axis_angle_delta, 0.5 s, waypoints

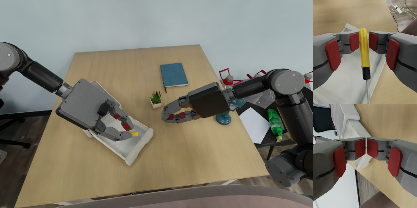R 428 -78 115, 12 81 -57, -8 -56 -82, 5. L 369 68 120, -20 -62 -76, -97 24 7, 20. Base. Head -7 52. Camera 77 -9 668, 61 -7 -79, -12 -99 0

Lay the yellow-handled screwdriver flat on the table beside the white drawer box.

right position: 0.0 0.0 0.0; rotation: -0.57 0.80 0.20 0.1; gripper: 0.5
left position: 1.3 0.7 0.8; rotation: -0.06 0.00 1.00 4.5; gripper: 2.0
base: 0.0 0.0 0.0
